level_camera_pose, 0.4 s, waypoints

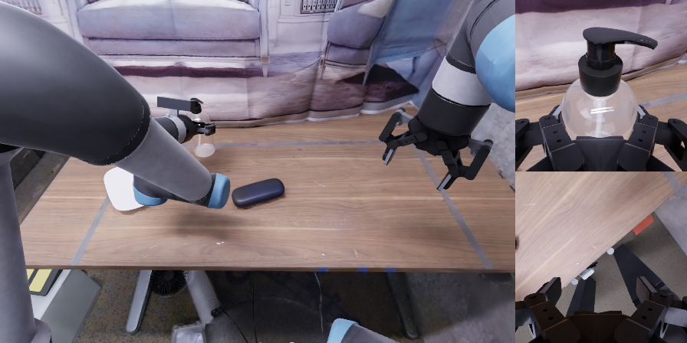R 268 347 324, -2 100 -2, 74 0 -67, 85. L -184 492 668, 23 50 83, 96 0 -26, 66. Camera 656, -1 73 69, 100 2 0
R567587331498600498574500433085 L454623417523550583596500474066

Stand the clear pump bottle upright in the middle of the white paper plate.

L454622417523550584596500474026
